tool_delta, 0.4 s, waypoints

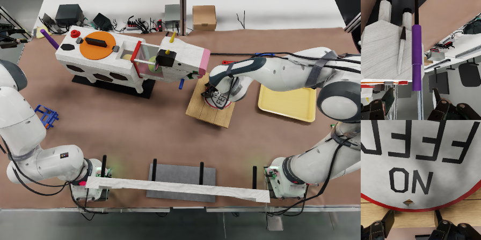R 124 939 541, -51 84 20, -36 1 -93, 62. L -787 672 705, 82 42 39, -42 -1 91, 59. Camera 1040, -2 94 35, 100 2 0

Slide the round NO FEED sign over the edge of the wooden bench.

R545507473498500499499 L500500500500500500499
